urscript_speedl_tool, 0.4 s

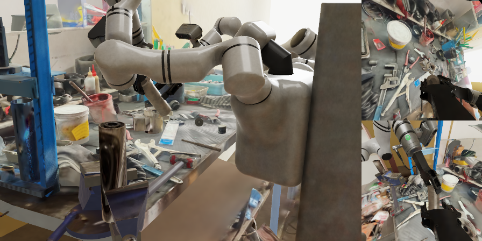R -63 264 1141, -66 61 -44, -55 1 83, 61. L -106 232 1114, 11 80 59, 46 -57 68, 47. Camera 429, 0 30 96, 100 0 0

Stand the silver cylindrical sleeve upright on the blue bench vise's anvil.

speedl(in_tool([-0.015, 0.041, -0.058, -0.06, -0.17, 0.06]), a=5) # right
rq_move(0) # right
speedl(in_tool([0.002, -0.035, -0.113, 0.04, 0.03, 0.05]), a=5) # left
rq_move(246) # left
